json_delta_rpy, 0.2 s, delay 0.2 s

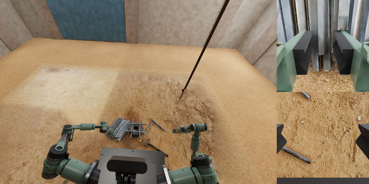R 407 -445 297, 28 1 -96, 1 -100 -1, 75. L 459 302 29, 11 -5 -99, -44 -90 -1, 25. Camera -87 -33 1422, 67 2 -74, 6 -100 3

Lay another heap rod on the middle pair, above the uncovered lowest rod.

{"left": {"position": {"x": 0.0, "y": 0.0, "z": 0.3}, "rotation": {"roll": 0.0, "pitch": 0.1, "yaw": 0.3}, "grip": 0.00}}
